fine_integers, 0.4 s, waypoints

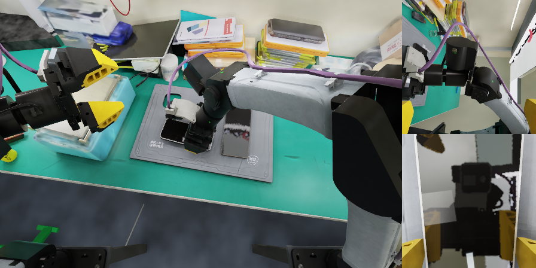R 319 16 34, -4 37 -93, 97 -22 -13, 71. L 297 152 268, 52 -82 -22, 10 -20 97, 92. Camera 61 -2 566, 44 0 -90, 0 -100 0
31935,1563,3415,-22134,-17228,-2914,7108,29670,15169,26817,17507,4808,4211,9219

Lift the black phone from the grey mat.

31723,2072,11209,-20097,-11740,-4731,5652,30257,13431,26956,17275,3361,4198,9256
